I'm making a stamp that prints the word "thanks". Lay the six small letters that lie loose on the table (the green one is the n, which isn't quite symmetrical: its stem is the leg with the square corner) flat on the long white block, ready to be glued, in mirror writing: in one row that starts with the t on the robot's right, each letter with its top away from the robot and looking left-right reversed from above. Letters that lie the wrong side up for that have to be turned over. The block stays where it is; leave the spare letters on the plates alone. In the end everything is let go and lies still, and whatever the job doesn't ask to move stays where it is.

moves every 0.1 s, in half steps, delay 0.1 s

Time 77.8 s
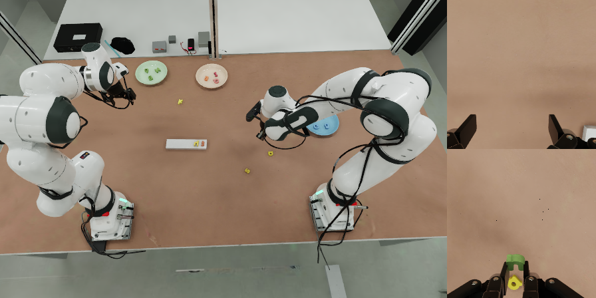C563 R554777410497600501560501580022e616629352 L377754444500600500600500505089e382628339

R483484487511448518490
R481482485509450520490
R481482487509450522490
R481480487509450522490
R482482489509450520490
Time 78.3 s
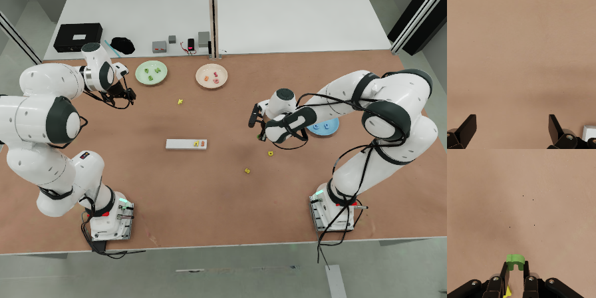C563 R551777410485599503529502596022e616628351 L377754444500600500600500505089e382628339

R484482489507452520490
R482482489505452520490
R482482491503452522490
R478482491501450522490
R472482491497450522490
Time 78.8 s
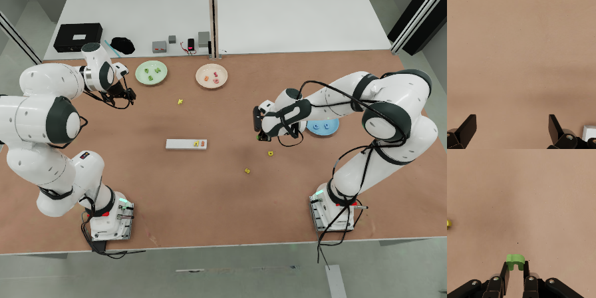C563 R550777409474597499495500600022e616628351 L377754444500600500600500505089e382628339

R466482491493450522490
R464482491491450524490
R464486493491452524490
R464490495489452524490
R464496497487452523490
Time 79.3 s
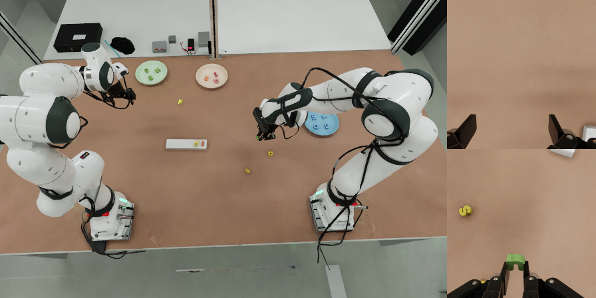C563 R549775408466593486461499592022e616628352 L377754444500600500600500505089e382628339

R462498498485452521490
R462502500483450521490
R464502501483450519490
R466504503483448517490
R468504503481448515490
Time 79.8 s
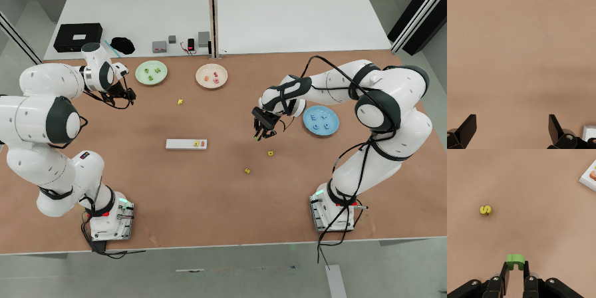C563 R546774407464588468433499574022e615631359 L377754444500600500600500505089e382628339

R468504501481448513490
R468504503479448513490
R468504503480446511490
R468504503480446511490
R468504503478446511490
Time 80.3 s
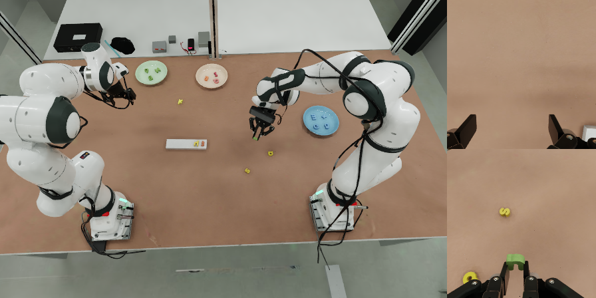C563 R544774406473581449412500547022e612636370 L377754444500600500600500505089e382628339

R472504503482464507490
R476504503488480506490
R480502501492490504490
R484498495494494504490
R486494493496496502490
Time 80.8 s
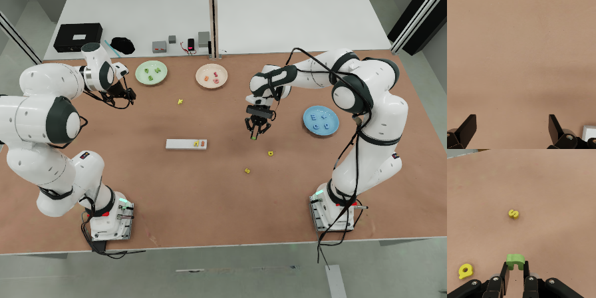C563 R542775408481577439405500531022e609641378 L377754444500600500600500505089e382628339

R488492496
R488496496
R490498496
R492502496
R494504498
